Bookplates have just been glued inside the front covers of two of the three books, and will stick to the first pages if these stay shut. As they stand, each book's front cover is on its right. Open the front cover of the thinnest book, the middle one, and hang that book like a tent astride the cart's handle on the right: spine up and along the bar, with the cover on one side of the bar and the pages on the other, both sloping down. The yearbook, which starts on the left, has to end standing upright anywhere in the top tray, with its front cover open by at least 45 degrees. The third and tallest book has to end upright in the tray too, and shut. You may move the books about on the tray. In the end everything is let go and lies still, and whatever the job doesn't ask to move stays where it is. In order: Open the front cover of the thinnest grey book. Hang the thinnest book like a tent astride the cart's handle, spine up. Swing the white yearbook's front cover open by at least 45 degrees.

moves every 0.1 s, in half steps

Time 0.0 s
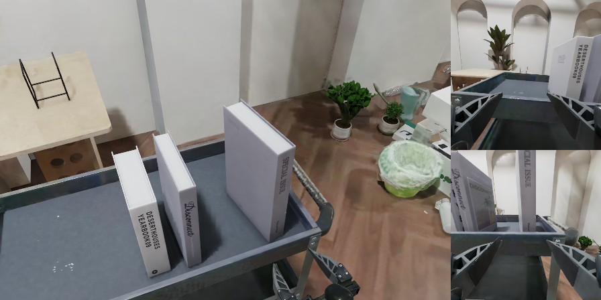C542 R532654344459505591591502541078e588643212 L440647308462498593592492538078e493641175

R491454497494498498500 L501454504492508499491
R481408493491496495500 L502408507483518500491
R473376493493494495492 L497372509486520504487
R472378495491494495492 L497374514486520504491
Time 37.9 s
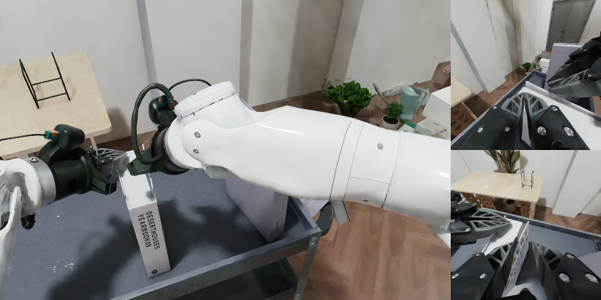C542 R466612370451569554576504564024e568563298 L453613372552539576582500443000e440597246

R525506507 L493516495
R525506507 L493516495
R522502503 L493516495
R519498500 L492516497
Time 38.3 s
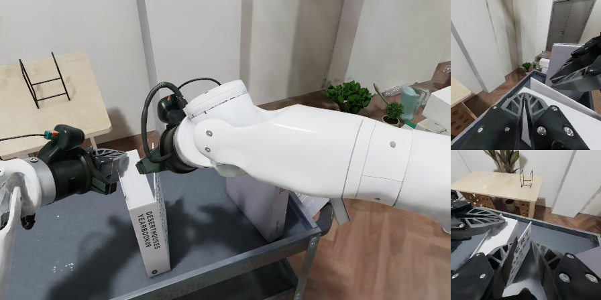C542 R469612370451569554576504564024e571563298 L453613371552539576582500443000e440597246

R513490500 L492516497
R506484500 L492516497
R502480505 L495516496
R496482505502508501500 L495516496
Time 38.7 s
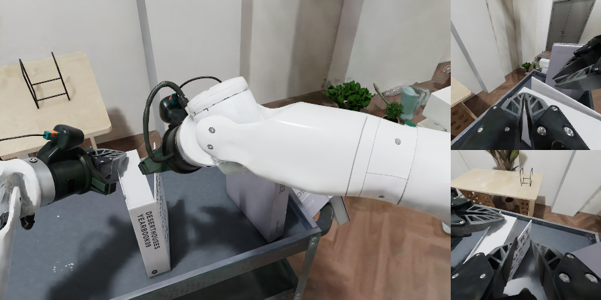C542 R471612370453571553577503564024e571562298 L453613371552539576582500443000e440597246

R492486506500514500500 L495516496
R483488500501514503500 L495516496
R485490501501516503500 L495516496
R491492501502510501500 L494516498
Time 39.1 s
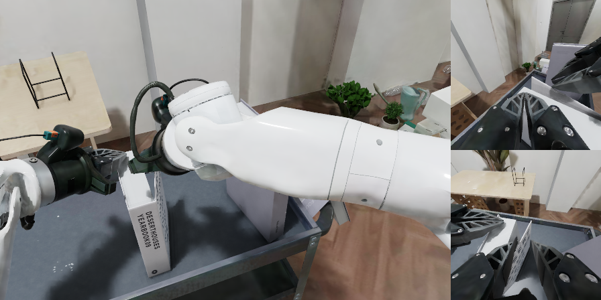C542 R469612369459571557583503556024e567563298 L453613371552539576582500443000e440597246

R495488502 L494516498
R501488504 L495516496
R500488506 L495516496
R501488504 L495516496
R501488504 L495516496
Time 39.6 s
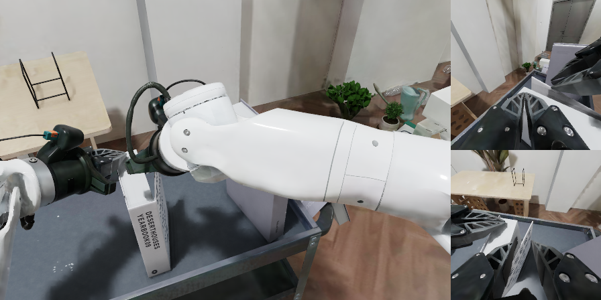C542 R468611369459571558583503555024e566563298 L453613371552539576582500443000e440597246

R501490504 L495516496
R501494504 L495516496
R501496503 L495516496
L495516496
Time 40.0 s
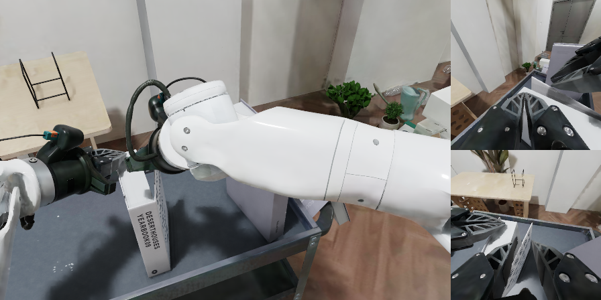C542 R468611370459570558583503555024e566562298 L453613371552539576582500443000e440597246

L495516496
L495516496
L495516496
R494504500500498500500 L495516496
R487510502 L495516496
R489518500 L495516496
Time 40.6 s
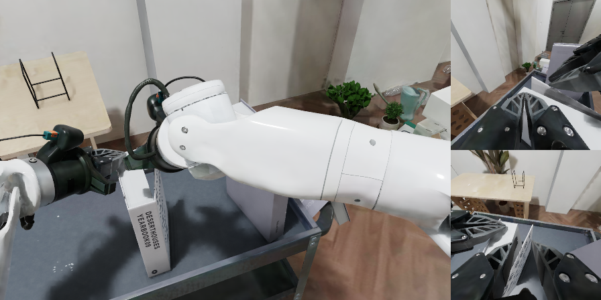C542 R467611370459570559583503555024e565563298 L453613371552539576582500443000e440597246

R495526496 L495516496
R504520499 L495516496
R513514500498502499500 L495516496
R525506502498512499500 L495516496
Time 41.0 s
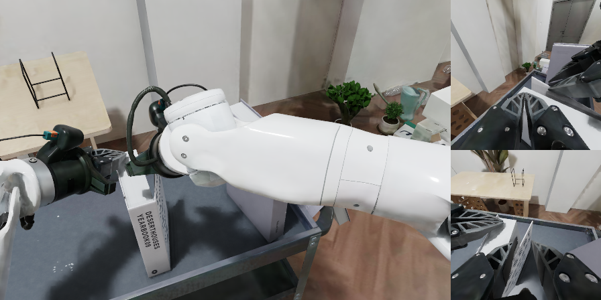C542 R468614371460570559584503553024e566564298 L453613371552539576582500443000e440597246

R531504502498522499500 L495516496
R530504498498524499500 L495516496
R529504495498522499500 L495516496
R528504493498522499500 L495516496
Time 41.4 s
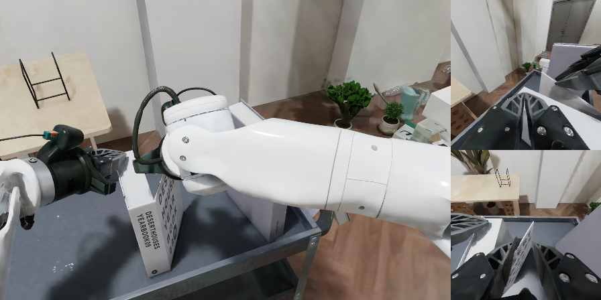C542 R475613371471571565593503538024e567564298 L453613371552539576582500443000e440597246

R528504493498524499500 L495516496
R527504490498522499500e499514502 L495516496
R525506488498522499500e499516502 L495516496
R524508485498522499500 L495516496
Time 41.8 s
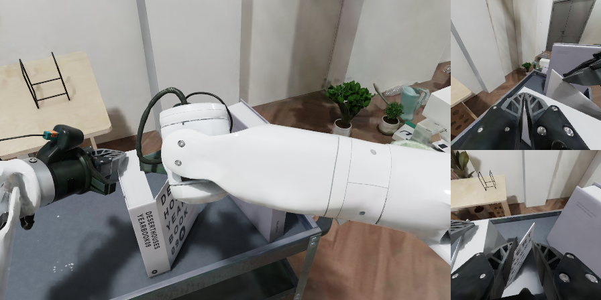C542 R482613369483571569598503520024e566565298 L453613371552539576582500443000e440597246

R525508483498522499500 L495516496
R522506480498522499500 L494516498
R521506478498522499500 L494516498
R510498484498512499500 L498506499
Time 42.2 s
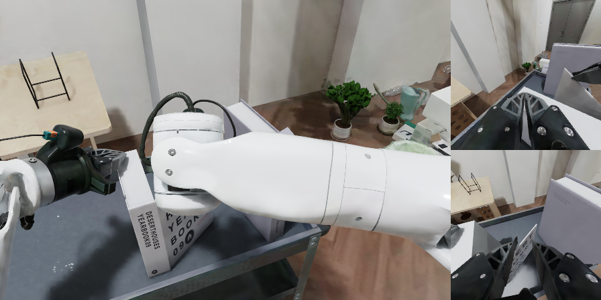C542 R487613367495571570600503504024e565565298 L453613371552539576582500443000e440597246

R499492491 L500498500
R497480497e496470494 L502490501
R496472499e496462494 L503482503
R493458491504496499508 L497468497501498503500
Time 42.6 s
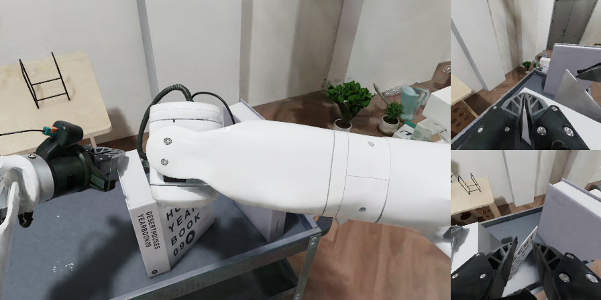C542 R487609365495572570600503504025e565561297 L453611371551541575583499444000e439596246

R485458476505492498508 L491460490
R483460469505490498514 L478456478502500501514
R483458469505490498510 L473454469503500499506
R485458469505490498515e504456489 L466452458503500499513
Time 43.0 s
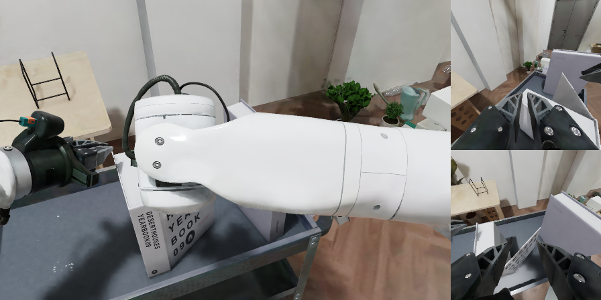C542 R484601359492570571599502510043e566556296 L448604366551541576583499445009e435595243

R483458471504490499510e503452486 L466458452502500501509
R490470486504494499505 L478474471502500501507
R489476483504494499510 L487482472502502501521
R490478480503492497510 L483484464501502498521
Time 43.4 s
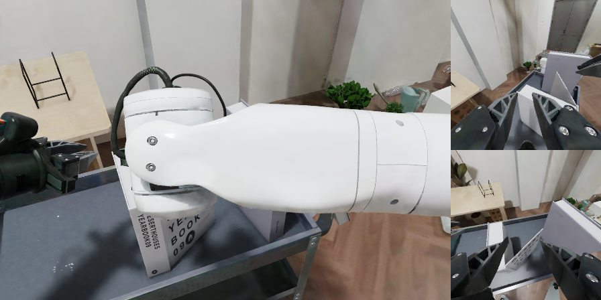C542 R481595355488568573599501515056e566550294 L443599359551541576583500444030e431596237

R490476480503492499506e499464485 L474482465503500499511
R495486490e499464485 L490488481
R498490499 L493492483500500500524
L492492480500500500524
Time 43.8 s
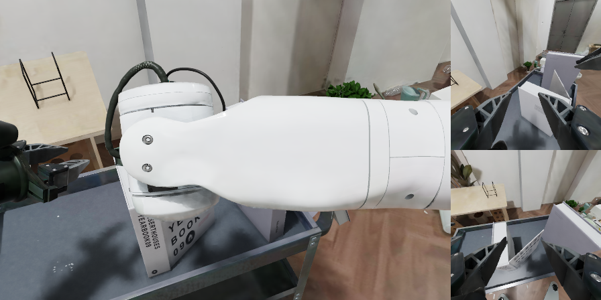C542 R481592354487567573598500518060e566545292 L440598354550541576583500445053e428596233

L488492481502500501513
L493494485
Re494484492 L495494485
Re495482490 L494492487
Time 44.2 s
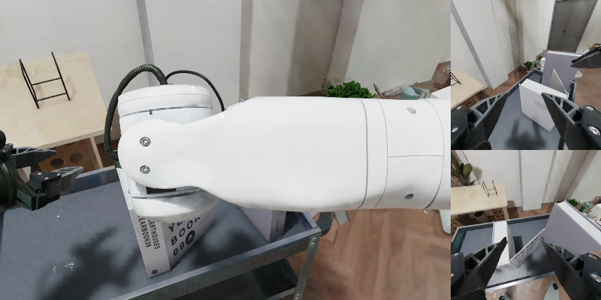C542 R480593353487567573598500518060e566544292 L438597351550541576583500445059e426597230

R501494503 L494492487
L494494487
L497494490
L501494496
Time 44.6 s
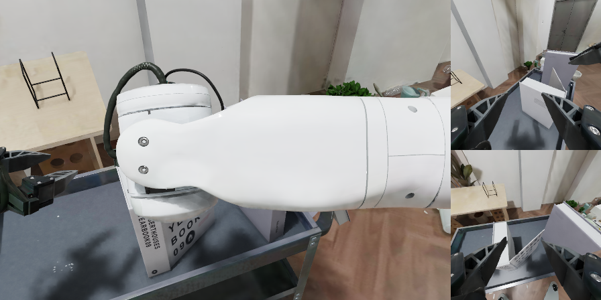C542 R480592353487567573598500518060e566543292 L437597349550541576583500445059e425597228

L503494499
L502496501
L502496501
L502496501
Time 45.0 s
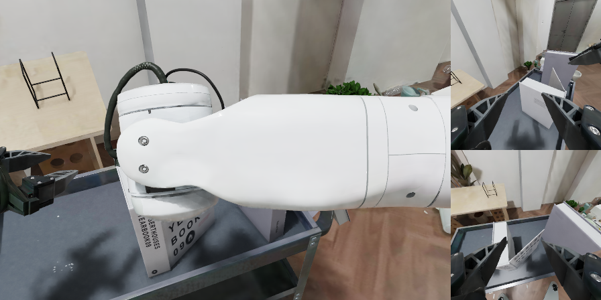C542 R480592353487567573598500518060e566543291 L437597349550541576583500445059e425597228

L502496501
hold
hold
hold
